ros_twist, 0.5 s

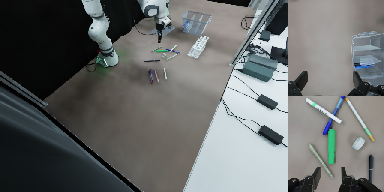R 329 -171 137, -1 2 -100, 55 -84 -2, 43. L 550 524 478, -1 7 -100, -7 -99 -7, 88. Camera 854 -1146 862, -34 44 -83, 83 55 -6

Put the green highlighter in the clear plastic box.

right_twist: {linear: {x: 0.002, y: 0.007, z: -0.013}, angular: {x: 0.01, y: 0.01, z: 0.00}}
right_gripper: {position: 0.044}
left_twist: {linear: {x: 0.000, y: 0.000, z: 0.000}, angular: {x: 0.00, y: 0.00, z: 0.00}}
left_gripper: {position: 0.088}
